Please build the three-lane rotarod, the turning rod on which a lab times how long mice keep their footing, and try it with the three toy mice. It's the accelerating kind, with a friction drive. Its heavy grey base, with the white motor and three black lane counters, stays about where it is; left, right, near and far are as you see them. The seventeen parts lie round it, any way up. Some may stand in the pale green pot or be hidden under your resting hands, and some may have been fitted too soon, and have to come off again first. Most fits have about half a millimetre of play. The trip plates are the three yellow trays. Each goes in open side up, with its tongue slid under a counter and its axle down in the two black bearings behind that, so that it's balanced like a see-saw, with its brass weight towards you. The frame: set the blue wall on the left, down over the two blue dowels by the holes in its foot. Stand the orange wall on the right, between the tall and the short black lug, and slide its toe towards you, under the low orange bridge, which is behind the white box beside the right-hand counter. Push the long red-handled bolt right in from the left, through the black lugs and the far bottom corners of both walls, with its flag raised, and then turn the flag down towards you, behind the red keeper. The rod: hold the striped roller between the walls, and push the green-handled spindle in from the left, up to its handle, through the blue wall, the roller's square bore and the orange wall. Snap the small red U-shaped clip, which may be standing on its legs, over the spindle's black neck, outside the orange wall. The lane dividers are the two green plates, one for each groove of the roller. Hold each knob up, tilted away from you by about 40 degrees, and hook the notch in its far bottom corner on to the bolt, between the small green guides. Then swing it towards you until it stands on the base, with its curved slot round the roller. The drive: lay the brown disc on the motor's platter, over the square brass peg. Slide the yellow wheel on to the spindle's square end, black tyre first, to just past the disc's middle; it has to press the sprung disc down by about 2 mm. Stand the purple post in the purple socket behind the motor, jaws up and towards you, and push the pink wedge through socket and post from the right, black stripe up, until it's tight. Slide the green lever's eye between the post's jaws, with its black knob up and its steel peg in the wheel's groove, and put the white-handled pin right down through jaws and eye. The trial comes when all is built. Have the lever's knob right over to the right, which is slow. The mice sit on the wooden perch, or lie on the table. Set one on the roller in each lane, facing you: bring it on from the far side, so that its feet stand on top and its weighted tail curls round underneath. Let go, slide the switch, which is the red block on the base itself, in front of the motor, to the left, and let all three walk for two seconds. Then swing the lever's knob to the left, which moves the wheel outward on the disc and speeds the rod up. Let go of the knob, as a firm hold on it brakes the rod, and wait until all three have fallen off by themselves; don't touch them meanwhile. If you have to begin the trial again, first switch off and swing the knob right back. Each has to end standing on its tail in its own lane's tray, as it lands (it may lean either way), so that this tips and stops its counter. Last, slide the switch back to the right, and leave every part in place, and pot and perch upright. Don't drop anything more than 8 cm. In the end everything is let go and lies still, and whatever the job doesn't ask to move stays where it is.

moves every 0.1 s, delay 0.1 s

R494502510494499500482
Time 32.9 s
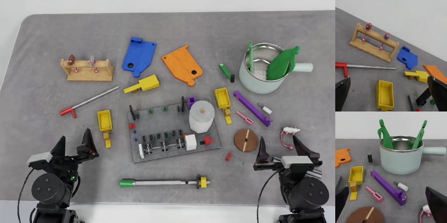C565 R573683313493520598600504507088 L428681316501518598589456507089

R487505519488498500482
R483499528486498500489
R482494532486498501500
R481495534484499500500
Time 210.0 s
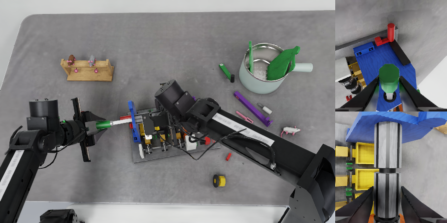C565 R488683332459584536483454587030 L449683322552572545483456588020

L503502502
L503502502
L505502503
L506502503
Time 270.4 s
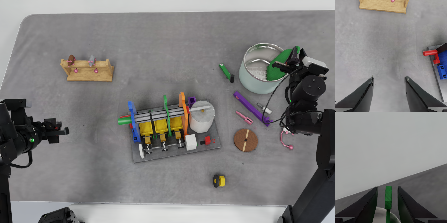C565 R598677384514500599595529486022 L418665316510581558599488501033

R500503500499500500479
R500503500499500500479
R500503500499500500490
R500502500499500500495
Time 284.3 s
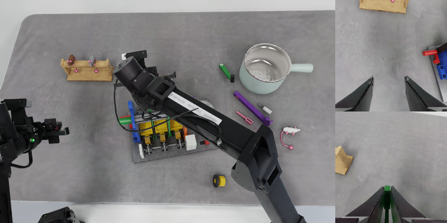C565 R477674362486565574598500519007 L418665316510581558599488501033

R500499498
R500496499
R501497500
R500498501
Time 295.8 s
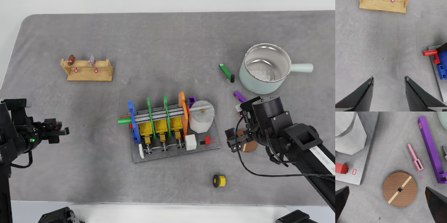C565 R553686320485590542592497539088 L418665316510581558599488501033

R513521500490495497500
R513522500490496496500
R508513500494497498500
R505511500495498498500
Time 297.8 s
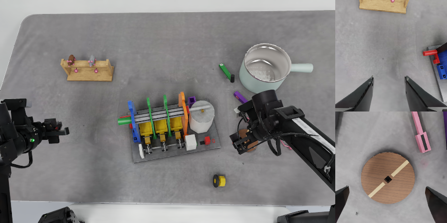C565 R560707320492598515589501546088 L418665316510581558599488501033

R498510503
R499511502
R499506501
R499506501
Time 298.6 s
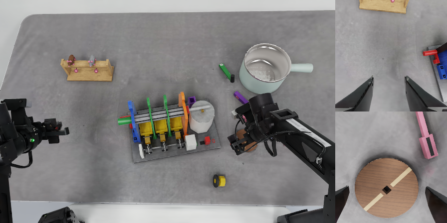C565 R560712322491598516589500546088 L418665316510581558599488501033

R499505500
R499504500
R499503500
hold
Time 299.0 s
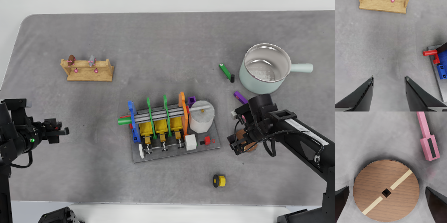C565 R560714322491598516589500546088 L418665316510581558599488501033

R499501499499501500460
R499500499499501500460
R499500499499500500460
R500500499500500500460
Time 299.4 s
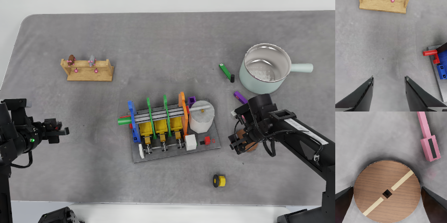C565 R560714322492598516589500547078 L418665316510581558599488501033

R500500499500500500460
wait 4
R500490499
R500480500
R498467503500495500490
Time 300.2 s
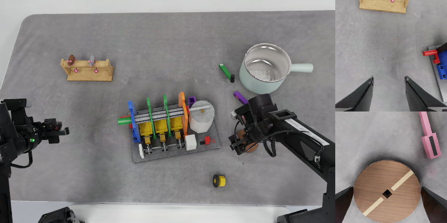C565 R560712321492599515588501547078 L418665316510581558599488501033

R497461506501490500490
R494458512500485500490
R492457519500482500490
R491462528499480500490
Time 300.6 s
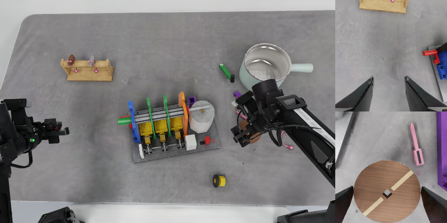C565 R558697326490598515582500557078 L418665316510581558599488501033

R491467532499480500490
R484476528499482500490
R478482521499484500490
R479488514498487500490
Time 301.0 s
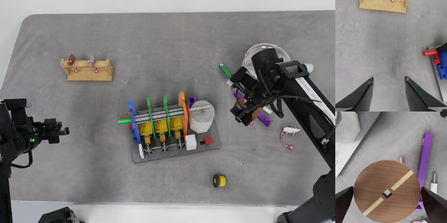C565 R554686338487598513568499573078 L418665316510581558599488501033

R478493506499490500490
R480498501499492500490
R483500500499493500490
R486500501500494500490
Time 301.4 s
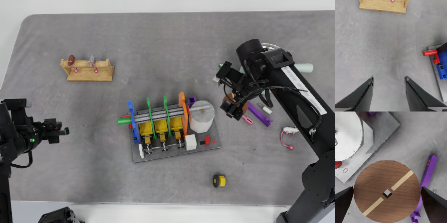C565 R545683341486599510558500581078 L418665316510581558599488501033

R490500501500496501490
R492500501
R492501500
R491501500
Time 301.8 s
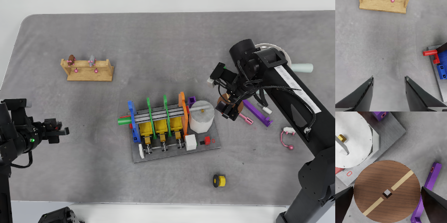C565 R542683341485599509555500584078 L418665316510581558599488501033

R491502500
R491502501
R494501502
R497501502
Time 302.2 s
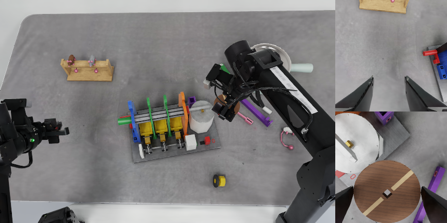C565 R539684340485598509553501584078 L418665316510581558599488501033

R498500503
R499500503
R499500502
hold
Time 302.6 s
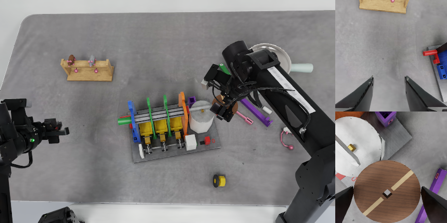C565 R538684340485598509553501585078 L418665316510581558599488501033

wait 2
R493500499
R486500497
R482500496
R480501496
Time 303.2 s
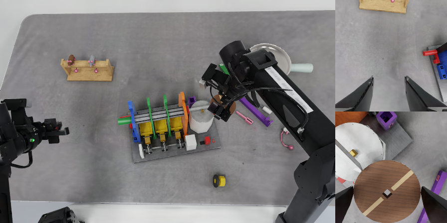C565 R535684340484598509554501584078 L418665316510581558599488501033

R482501497
R484501497
R490500498
R492500499
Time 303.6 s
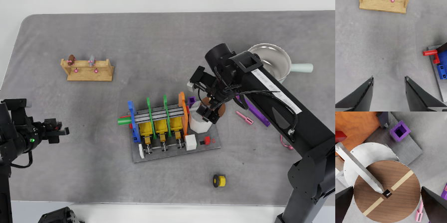C565 R528684338484598509553501585078 L418665316510581558599488501033

R491500499501500499490
R492501498
R493501499
R493500499
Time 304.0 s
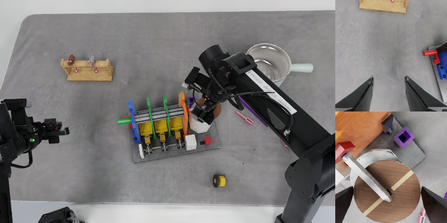C565 R525684338485598509554500584078 L418665316510581558599488501033

R494500500
R495500499
R495501499
R497501499
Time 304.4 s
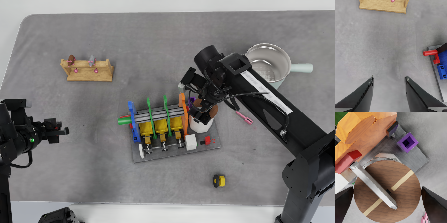C565 R522684338485598510554500584078 L418665316510581558599488501033

hold
hold
hold
hold
hold
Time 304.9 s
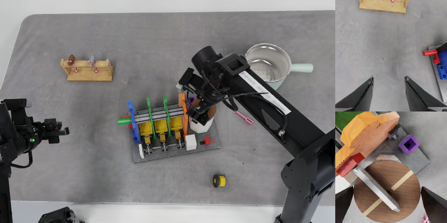C565 R522684338485598510554500584078 L418665316510581558599488501033

hold
hold
R499500499499499500490
R498501498
R498501498
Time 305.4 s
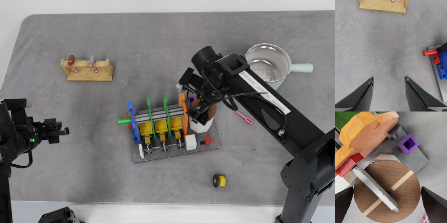C565 R522685338485598510554500584078 L418665316510581558599488501033

R498500499
R499501499
R499502499
R499502498
R499503498
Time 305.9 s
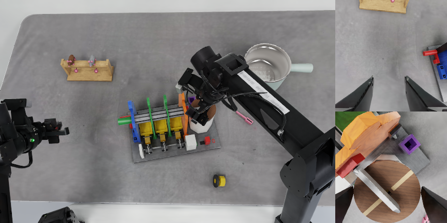C565 R522685338486599509554500584078 L418665316510581558599488501033

R498503499
R498502500
hold
R500501501
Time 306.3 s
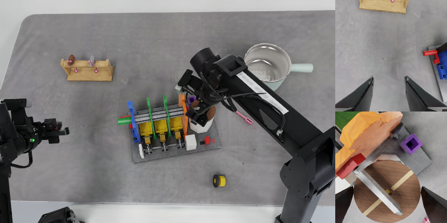C565 R521686337486599509553500585078 L418665316510581558599488501033

hold
R500502501
R500503500
R499504500
R499504500
R499504500
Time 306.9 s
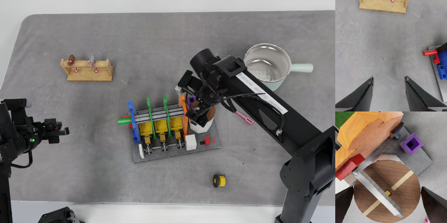C565 R521687337486599509553500585078 L418665316510581558599488501033

R498503500
R498502500
hold
hold
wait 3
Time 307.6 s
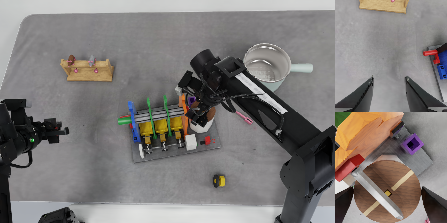C565 R521687337485599509553500585078 L418665316510581558599488501033

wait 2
R500500500
R500499501
R500499500500500500514
R500499500500500500512
R500499500500500500510
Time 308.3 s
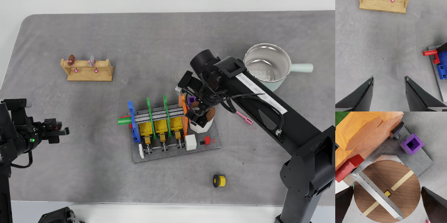C565 R521688337485598509553500585082 L418665316510581558599488501033

R502499500
R502499499
R502499499
R502499500
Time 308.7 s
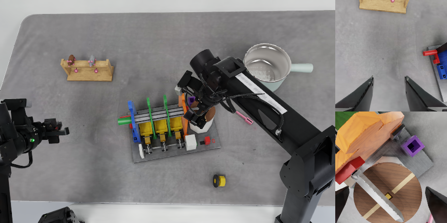C565 R521688337484598509553501585088 L418665316510581558599488501033

R503492500
R504485499
R504481498
R504479497
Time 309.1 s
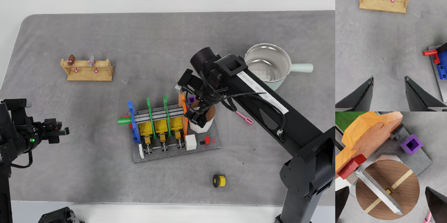C565 R521685337485599508553501585088 L418665316510581558599488501033

R508475486501495500500
R513472476501491500500
R515486468500488500472
R514504465499488500472
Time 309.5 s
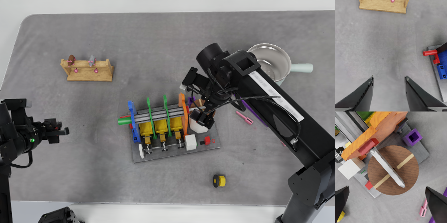C565 R525676332484598509548500587082 L418665316510581558599488501033

R512514464499488501483
R508515468501488502500
R507516470502488503500
R506518471501489502500
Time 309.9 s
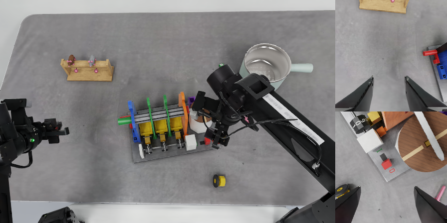C565 R530681318484599505536501593061 L418665316510581558599488501033

R503510483501493502500
R503511483501493502500
R504516477501491503500
R507520470501489502500
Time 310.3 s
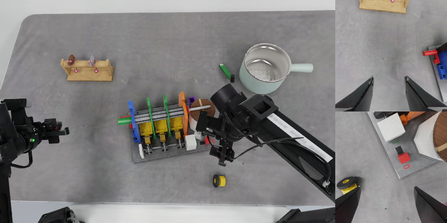C565 R532687310483599503526501597061 L418665316510581558599488501033

R503511482501492502500
R503511482501492502500
R504514479501491503500
R506515475500491502500
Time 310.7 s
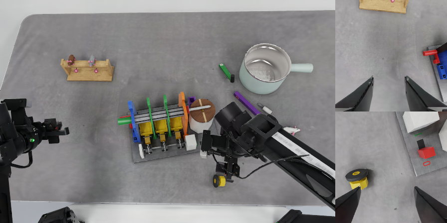C565 R535693301482598502516501599061 L418665316510581558599488501033

R503512481501492503500
R502509485501494502500
R501506487500495502500
R501505489500496502500
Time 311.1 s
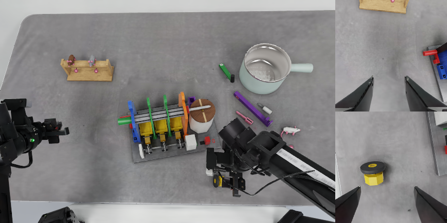C565 R537698294482598500507501600061 L418665316510581558599488501033

R501504491500496502500
R500503492500497502500
R500502493501497502500
R500502492501497502500
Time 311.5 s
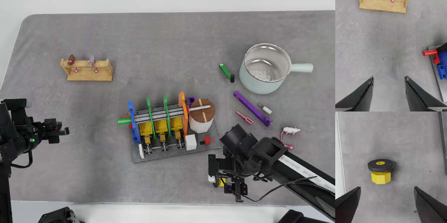C565 R538700291481598499504501600061 L418665316510581558599488501033

R501503492500497502500
R500502494
R499500497
R498499498
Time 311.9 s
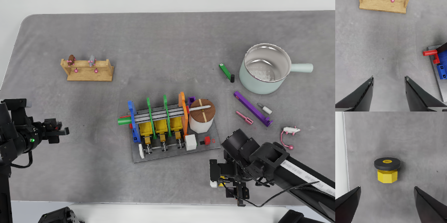C565 R538701288481598499502501600061 L418665316510581558599488501033

R498499499
R498499499
R499499499
hold
hold
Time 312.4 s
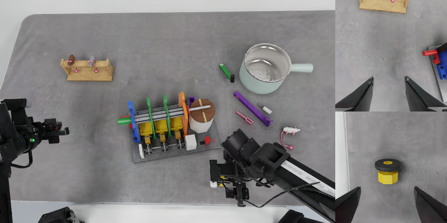C565 R538701288480598499501501600061 L418665316510581558599488501033

hold
hold
R499509500500500500483
R497516500500500499483
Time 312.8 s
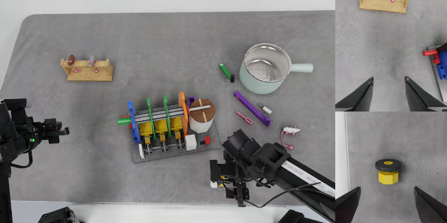C565 R538702288479598499501501600057 L418665316510581558599488501033

R497515501500500499490
R497512502
R497511502
R498511501
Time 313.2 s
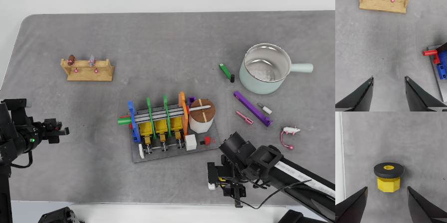C565 R537707288480598498499502600044 L418665316510581558599488501033

R499506501
R499506501
R499507501
R499506501
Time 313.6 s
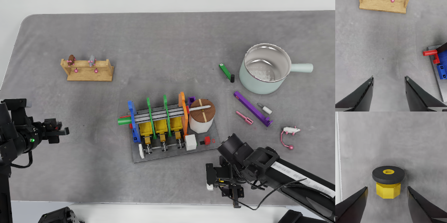C565 R536710288480598498499501600044 L418665316510581558599488501033

R499505501
R499505501
R500505500
R500504501
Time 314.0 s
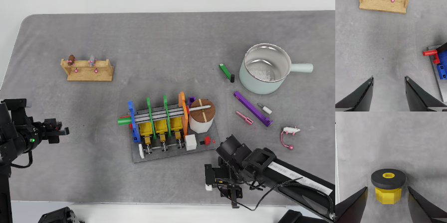C565 R536711288479598498499501600044 L418665316510581558599488501033

R501503501
R501502501
R501501500501500499460
R501501501501500499460
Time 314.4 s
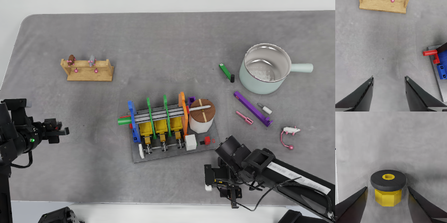C565 R536712288479598498499501600038 L418665316510581558599488501033

R501501501500501499470
R501500501500501500473
R501500501500501500473
R501500501500500500473
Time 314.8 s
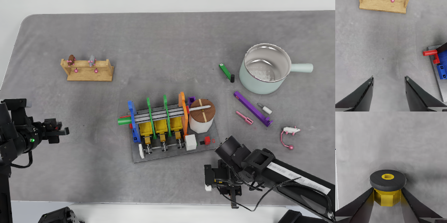C565 R536712288479598499499501600029 L418665316510581558599488501033

hold
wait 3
R500490499
R500480499
R500467505502499499490
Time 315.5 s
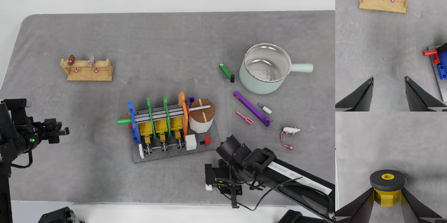C565 R536710288480598499500501600029 L418665316510581558599488501033

R501461510504497498490
R504460522505496496490
R506462531505496495490
R509467539506495495490
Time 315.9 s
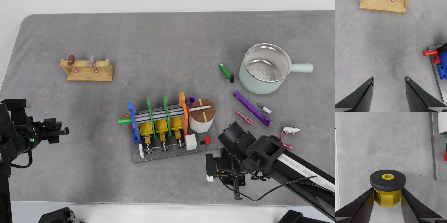C565 R536696295482598504499495600029 L418665316510581558599488501033

R510471542506494495490
R510478539505494496490
R508482535504495496490
R507485530504495497490
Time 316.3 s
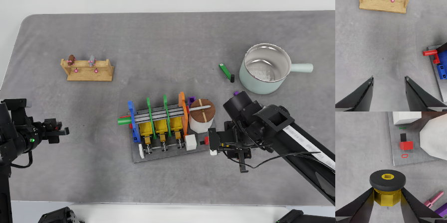C565 R539685311487599511494488599029 L418665316510581558599488501033

R505486531504495497490
R505486532504496497490
R504487532504496497490
R501488532504496497490
